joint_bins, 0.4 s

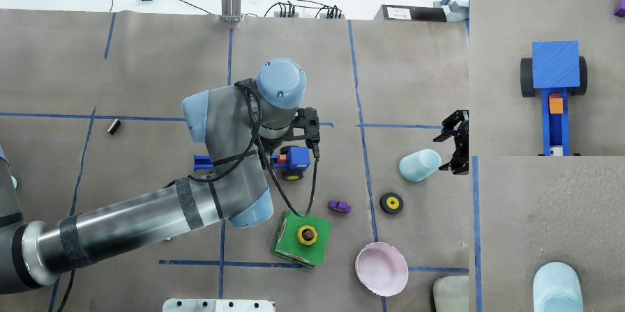R joints 57 -89 104 -77 125 133, 469 -531 118, 0 0 -100, -100 2 0, 70. L joints -29 -157 -66 -90 -110 18, 463 -95 104, 0 0 -100, -100 -3 0, 29. Camera 195 -22 807, 35 0 -94, 2 -100 1

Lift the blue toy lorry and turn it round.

128 128 128 128 128 128 202 130 129 134 120 131 125 144
